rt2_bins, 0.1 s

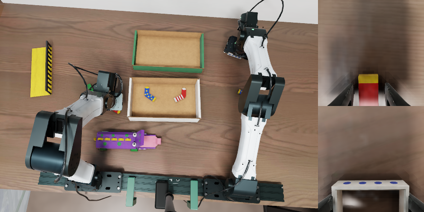R 584 -292 14, 34 -11 -94, -31 -95 0, 63. L 315 221 14, 33 0 -94, 3 -100 1, 31. Camera 10 23 925, 31 1 -95, 6 -100 1

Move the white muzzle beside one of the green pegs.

0 127 128 128 128 129 128 192 128 128 128 128 128 128 165
